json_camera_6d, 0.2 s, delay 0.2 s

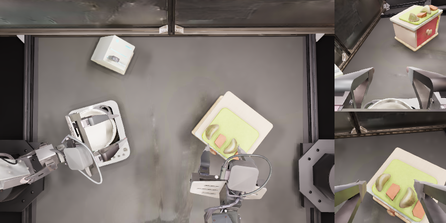R 129 86 613, 7 -75 65, 100 9 0, 66. L -120 42 663, 85 -34 41, 29 94 18, 56. Camera 814, -1 -4 -100
{"right": {"position": [0.129, 0.086, 0.613], "rotation": [0.059, -0.652, -0.756, 0.996, 0.090, 0.001], "gripper": 0.066}, "left": {"position": [-0.120, 0.042, 0.663], "rotation": [0.451, 0.036, -0.892, 0.286, 0.941, 0.182], "gripper": 0.056}}

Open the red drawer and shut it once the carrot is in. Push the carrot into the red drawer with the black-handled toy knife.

{"right": {"position": [0.100, 0.131, 0.616], "rotation": [0.189, -0.592, -0.784, 0.948, 0.317, -0.012], "gripper": 0.066}, "left": {"position": [-0.133, -0.004, 0.658], "rotation": [0.441, 0.081, -0.894, 0.493, 0.810, 0.317], "gripper": 0.051}}
